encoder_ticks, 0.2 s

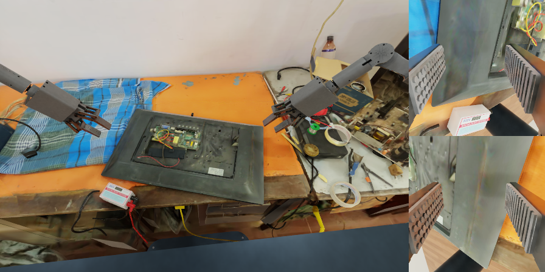R joints -72 38 78 -104 101 73 37, 472 -284 122, 3 59 -80, -6 -80 -59, 52. L joints 41 55 -61 -82 -96 81 -37, 511 297 119, -6 -59 -80, -2 -80 59, 51. Torso joints 26. Base. Head -6 53. Camera 61 -5 634, 60 -6 -80, -10 -100 1
1228,2485,2935,863,3192,2879,2470,52,2514,2674,1359,1117,957,2975,1627,51,26,0,0,2048,1983,2648

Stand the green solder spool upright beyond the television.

1232,2477,2950,856,3199,2892,2479,53,2504,2668,1356,1114,952,2983,1619,54,26,0,0,2048,1983,2646
